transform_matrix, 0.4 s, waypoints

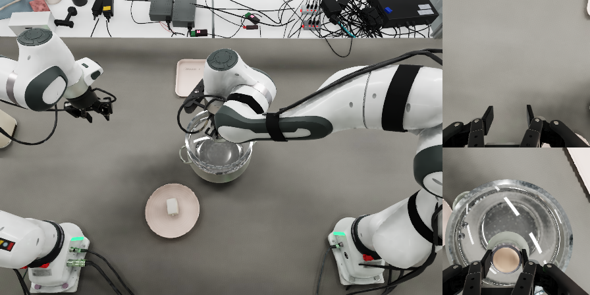R 340 -33 226, 1 0 -100, 85 -53 0, 48. L 381 374 244, -1 0 -100, 12 -99 0, 54. Camera -77 -10 1032, 40 -3 -92, -2 -100 3
right matrix: 0.530 0.848 0.007 0.340 0.848 -0.530 0.004 -0.033 0.007 0.004 -1.000 0.226; gripper: 0.048
left matrix: 0.992 0.125 -0.005 0.381 0.125 -0.992 0.001 0.374 -0.005 -0.002 -1.000 0.244; gripper: 0.054

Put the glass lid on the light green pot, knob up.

right matrix: 0.530 0.848 0.000 0.339 0.848 -0.530 -0.004 -0.037 -0.003 0.002 -1.000 0.224; gripper: 0.008
left matrix: 0.992 0.125 -0.005 0.381 0.125 -0.992 0.001 0.374 -0.005 -0.001 -1.000 0.244
